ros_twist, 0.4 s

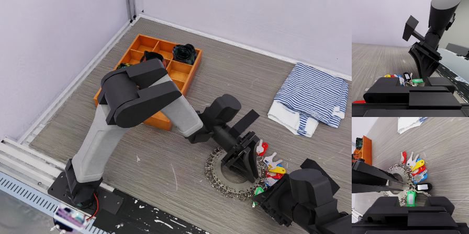R 161 -118 31, 51 40 -76, -13 -84 -52, 18. L 222 -88 30, -36 -92 -17, -92 33 19, 18. Camera -126 -3 719, 53 22 -82, 40 -92 1

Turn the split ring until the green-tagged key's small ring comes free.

right_twist: {linear: {x: -0.002, y: 0.006, z: 0.014}, angular: {x: 0.00, y: -0.01, z: 0.00}}
right_gripper: {position: 0.000}
left_twist: {linear: {x: 0.005, y: -0.002, z: 0.002}, angular: {x: 0.00, y: -0.01, z: 0.00}}
left_gripper: {position: 0.018}
